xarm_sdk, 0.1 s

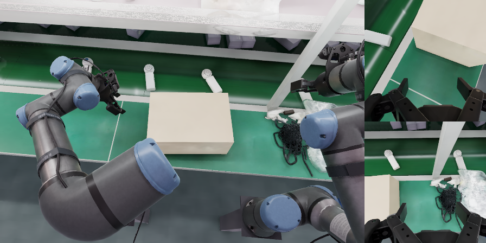R 374 -357 417, 43 1 -90, 1 -100 0, 88. L 392 333 203, 16 -39 -91, -89 -45 3, 88. Camera -91 40 1015, 46 2 -89, 8 -100 2
right.set_servo_cartesian([374.0, -357.2, 416.8, -179.7, -25.8, 0.3])
right.set_gripper_position(850)
left.set_servo_cartesian([392.4, 332.8, 203.0, 178.0, -24.6, -62.7])
left.set_gripper_position(850)

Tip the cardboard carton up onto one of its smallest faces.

left.set_servo_cartesian([381.2, 313.2, 158.8, 178.4, -27.7, -75.9])
